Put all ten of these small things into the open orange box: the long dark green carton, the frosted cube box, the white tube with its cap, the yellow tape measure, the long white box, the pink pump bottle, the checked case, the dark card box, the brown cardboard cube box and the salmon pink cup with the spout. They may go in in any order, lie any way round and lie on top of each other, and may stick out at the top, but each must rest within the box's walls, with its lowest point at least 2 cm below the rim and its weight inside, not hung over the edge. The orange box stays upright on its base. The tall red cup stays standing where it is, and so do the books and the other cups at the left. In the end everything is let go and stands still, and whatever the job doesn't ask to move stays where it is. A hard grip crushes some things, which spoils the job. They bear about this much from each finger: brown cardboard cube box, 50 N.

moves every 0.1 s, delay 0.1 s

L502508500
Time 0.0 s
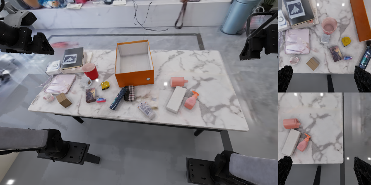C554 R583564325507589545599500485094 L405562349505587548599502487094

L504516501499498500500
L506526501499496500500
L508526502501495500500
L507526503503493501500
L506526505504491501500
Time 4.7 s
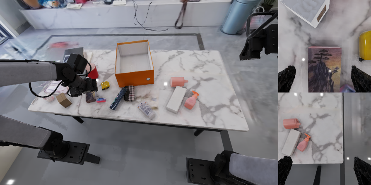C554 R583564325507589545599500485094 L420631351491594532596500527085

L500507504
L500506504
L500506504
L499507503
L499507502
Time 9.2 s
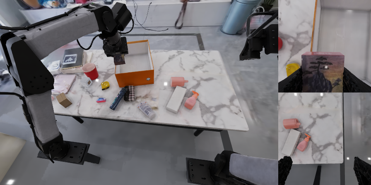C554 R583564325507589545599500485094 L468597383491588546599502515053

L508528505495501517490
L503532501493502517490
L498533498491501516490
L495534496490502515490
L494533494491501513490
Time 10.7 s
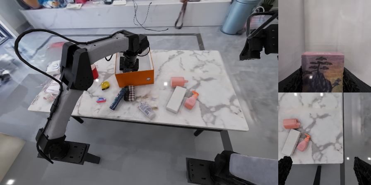C554 R583564325507589545599500485094 L472629385471591530596527508053

L498509500501500503490
L498508500501500503490
L498506500501500503490
L498505499501500504490
L498504498501500504490
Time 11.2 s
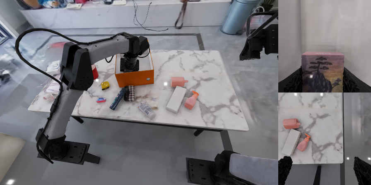C554 R583564325507589545599500485094 L472631386472591531596527508053

L497504498501500504490
L497504498500500504490
L497503498500500504490
L498501498500500503490
L499500498
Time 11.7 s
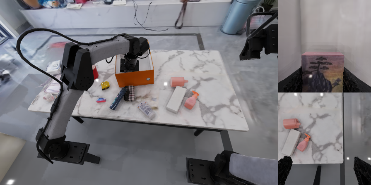C554 R583564325507589545599500485094 L472633386470590531595529508053

L499498498
L499498498
L499499498
L499499498
L499499498
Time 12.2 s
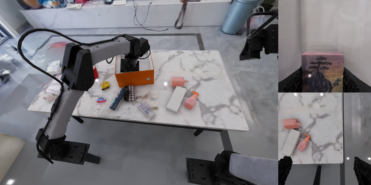C554 R583564325507589545599500485094 L472632386470590532595530508053

hold
hold
hold
hold
hold
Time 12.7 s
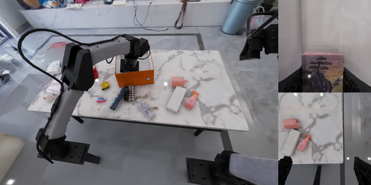C554 R583564325507589545599500485094 L471632385469590531595530508053

L501498501501500500514
L501499501501500500511
L501499501501500500510
hold
hold
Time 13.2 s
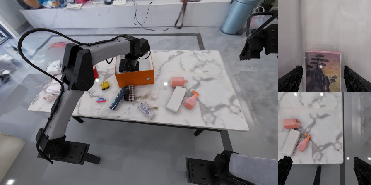C554 R583564325507589545599500485094 L471632385469590531595531507064

hold
L501490501
L502482501
L503470501502499498500
L502466499502498498500
L500463497502497497500
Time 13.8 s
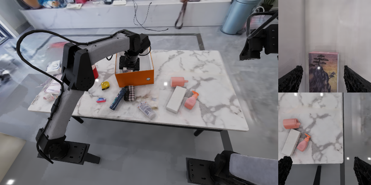C554 R583564325507589545599500485094 L473626386470589534595528508064

L500458497503497496500
L501454497507497493500
L502450497511496491500
L501444497516496487500
L502438500521496484500
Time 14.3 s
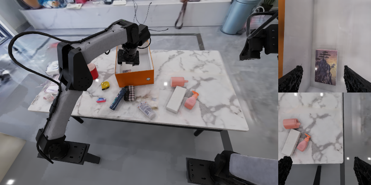C554 R583564325507589545599500485094 L473615385473589537596524513064

L499438501524496482500
L497440503526496481500
L490449499523495482500
L486454497522495483500
L480462495519495485500
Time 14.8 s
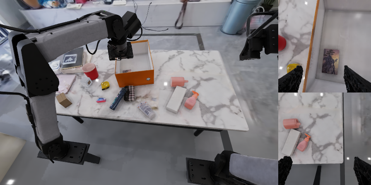C554 R583564325507589545599500485094 L468598380482583553598509520064

L476468493518496487500
L473476491516496488500
L470482492515495489500
L469489493513495491508
L470495494512495492508
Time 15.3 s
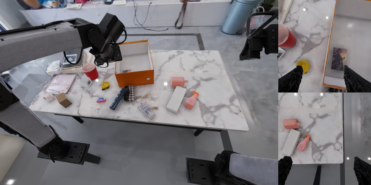C554 R583564325507589545599500485094 L457594372486577562597499524065

L473503494510496493505
L475509495508497495500
L480515497505497496500
L484519499503498497500
L488523501501498498500
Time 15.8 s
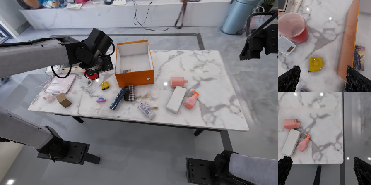C554 R583564325507589545599500485094 L445603365482577561596499529071

L491526501499498498500
L495528503500499497500
L497531503500499497500
L499530503500500497500
L502525505501500496500
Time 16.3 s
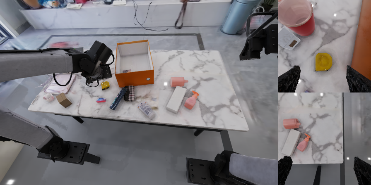C554 R583564325507589545599500485094 L440614363478579557595503531071

L503519506503500495500
L503518506503500495500
L502516505503500495500
L502511506502500495500
L502510505502500495500
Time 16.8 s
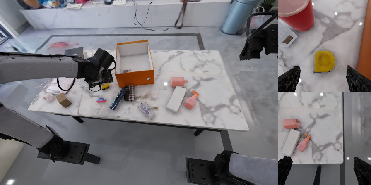C554 R583564325507589545599500485094 L440621363478579557595504532071

L502510505502501495500
L502513503502501496500
L501514503501501496500
L502513503501501496500
L502509504502501496500
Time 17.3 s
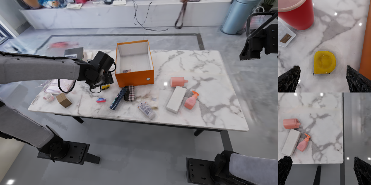C554 R583564325507589545599500485094 L440623363478579557595503532071

L502507503502501496500
L502506503501501496500
L502505503501501496500
L502505503501501497500
L502505503501501497500
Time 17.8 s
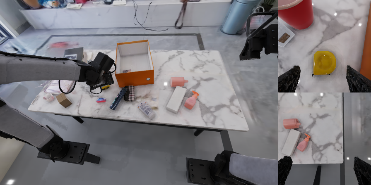C554 R583564325507589545599500485094 L440624363479579558595502532071

L502504502501501497500
L502502502
L502500502
L502499501
hold
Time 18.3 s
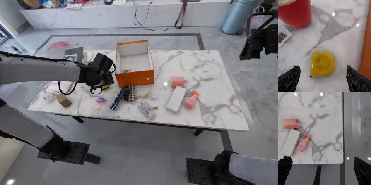C554 R583564325507589545599500485094 L440626364481579558595499532071

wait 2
L499507501499498500500
L498514503499495500500
L498514503499495500500
L498513504501494500500
L498508506502494499500
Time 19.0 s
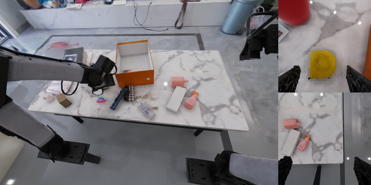C554 R583564325507589545599500485094 L440630364480580556595501532071

L497509507503494499500
L496507506503494499500
L496505506503495499500
L495505505503495499500
L495506505502495500500
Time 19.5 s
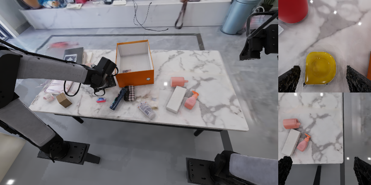C554 R583564325507589545599500485094 L441633365480580556594500534071

L495507504502496500500
L495507504502496500500
L495504504502496500500
L496502503502496500500
L496501502501497500500
